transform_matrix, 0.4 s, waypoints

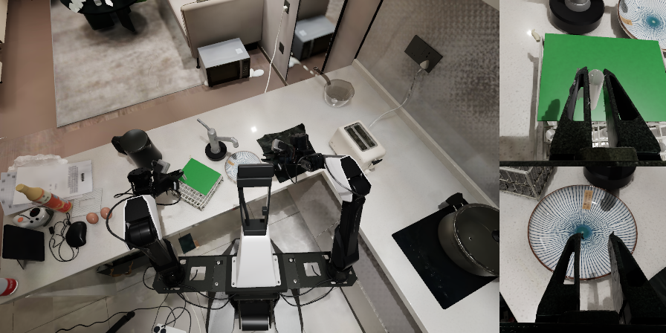R 405 -54 155, 27 86 -44, 95 -30 0, 20. L 337 304 166, 72 -53 -45, -54 -83 12, 10. Camera -96 26 1042, 46 -1 -89, -2 -100 0
right matrix: 0.134 0.953 0.272 0.405 0.416 -0.303 0.857 -0.054 0.899 -0.002 -0.437 0.155; gripper: 0.020
left matrix: 0.436 -0.540 0.720 0.337 -0.158 -0.833 -0.530 0.304 0.886 0.118 -0.449 0.166; gripper: 0.010

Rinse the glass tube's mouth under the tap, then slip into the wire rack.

right matrix: 0.134 0.952 0.275 0.405 0.417 -0.306 0.856 -0.054 0.899 0.000 -0.438 0.155; gripper: 0.023
left matrix: 0.361 -0.578 0.732 0.320 -0.232 -0.816 -0.529 0.346 0.903 0.021 -0.429 0.160; gripper: 0.000
